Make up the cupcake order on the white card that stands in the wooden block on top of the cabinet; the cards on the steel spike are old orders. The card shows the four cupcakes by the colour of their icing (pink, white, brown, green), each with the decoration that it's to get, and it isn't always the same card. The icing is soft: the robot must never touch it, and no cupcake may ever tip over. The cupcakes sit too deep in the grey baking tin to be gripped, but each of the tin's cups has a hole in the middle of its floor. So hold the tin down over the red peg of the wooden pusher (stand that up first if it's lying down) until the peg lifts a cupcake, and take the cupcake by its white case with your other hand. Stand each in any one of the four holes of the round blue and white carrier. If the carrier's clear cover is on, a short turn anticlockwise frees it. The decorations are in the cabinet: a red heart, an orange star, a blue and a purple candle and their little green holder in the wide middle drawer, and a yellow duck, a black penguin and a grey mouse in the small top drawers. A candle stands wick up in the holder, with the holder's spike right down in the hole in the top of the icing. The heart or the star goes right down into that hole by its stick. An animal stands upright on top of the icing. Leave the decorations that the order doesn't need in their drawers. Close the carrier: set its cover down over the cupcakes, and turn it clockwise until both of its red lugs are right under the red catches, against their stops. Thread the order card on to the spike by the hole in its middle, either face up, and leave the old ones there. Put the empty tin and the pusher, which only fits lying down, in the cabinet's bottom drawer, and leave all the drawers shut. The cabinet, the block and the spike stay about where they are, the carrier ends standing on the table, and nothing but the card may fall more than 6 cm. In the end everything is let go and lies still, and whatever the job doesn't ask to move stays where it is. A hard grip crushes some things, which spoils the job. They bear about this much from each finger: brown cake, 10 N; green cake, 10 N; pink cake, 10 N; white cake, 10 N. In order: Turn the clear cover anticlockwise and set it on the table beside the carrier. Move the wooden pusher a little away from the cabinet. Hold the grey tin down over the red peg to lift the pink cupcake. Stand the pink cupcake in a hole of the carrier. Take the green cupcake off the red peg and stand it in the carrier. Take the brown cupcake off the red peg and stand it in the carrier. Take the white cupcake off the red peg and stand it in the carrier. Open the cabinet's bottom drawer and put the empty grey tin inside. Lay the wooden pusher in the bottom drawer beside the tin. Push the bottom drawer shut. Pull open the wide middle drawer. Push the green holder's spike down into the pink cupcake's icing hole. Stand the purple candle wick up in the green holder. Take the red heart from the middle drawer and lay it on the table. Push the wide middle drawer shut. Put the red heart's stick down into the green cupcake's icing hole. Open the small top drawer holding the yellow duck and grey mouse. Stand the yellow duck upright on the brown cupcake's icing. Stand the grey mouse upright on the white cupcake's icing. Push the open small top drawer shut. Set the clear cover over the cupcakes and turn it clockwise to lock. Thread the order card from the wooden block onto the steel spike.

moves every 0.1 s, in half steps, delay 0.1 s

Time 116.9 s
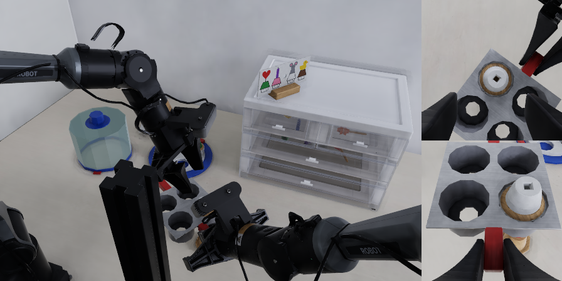C539 R498635350454565561579500561015 L493617365540591489471501404056

R503496507
R503494507
R503494507
R503494507
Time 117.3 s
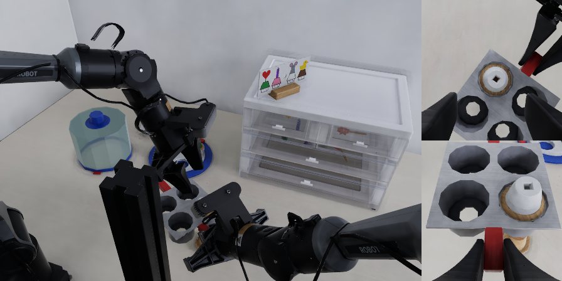C539 R498636350453565560579499561015 L493617365540591489471501404056

R504496505
hold
hold
hold
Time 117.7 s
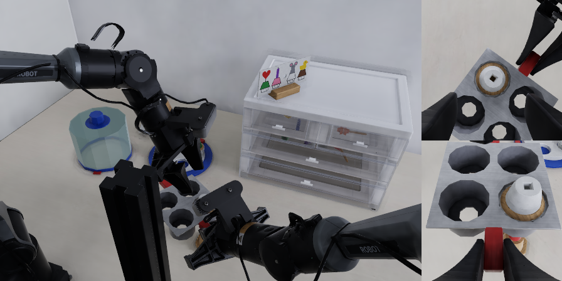C539 R499635351453563562579499561015 L493617365540591489471501404056

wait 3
R501506502
R503510501
R503510501
R504512500
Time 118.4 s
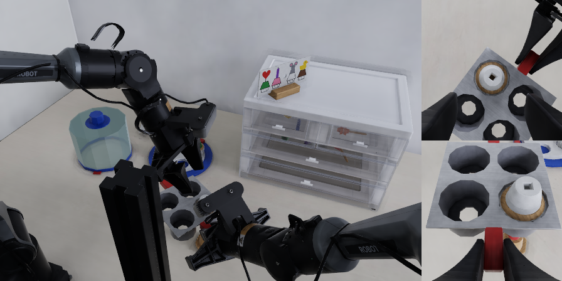C539 R499636351453563562579499561015 L493617365540591489471501404056

R505514502
R504514500
R503512501
R502508499
